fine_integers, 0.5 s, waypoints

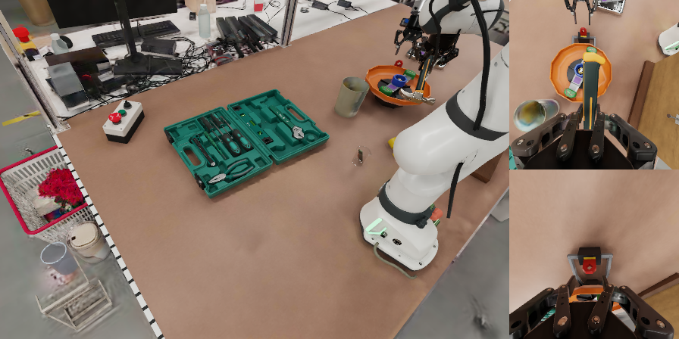R 471 -274 109, -25 47 -85, -88 -47 0, 59. L 264 32 247, 7 -31 -95, -88 -46 8, 31. Camera -51 1145 757, 46 -46 -76, -63 -77 8
47125,-27388,10939,-23777,14240,6887,5864,26411,3199,24654,24869,-14787,3208,3052

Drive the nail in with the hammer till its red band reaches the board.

47130,-27380,10938,-23767,14241,6875,5882,29725,9256,24706,25768,-13565,2727,40
